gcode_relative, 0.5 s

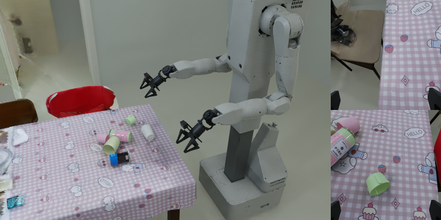R 607 -288 235, 81 -9 -58, 0 -99 15, 89. L 606 295 234, 80 8 -60, -1 -99 -14, 89. Base. Head 0 42. Camera 1167 1423 1320, -32 -76 -56, -92 38 0

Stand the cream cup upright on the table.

M100 (base) 25.2 -0.6 0.0
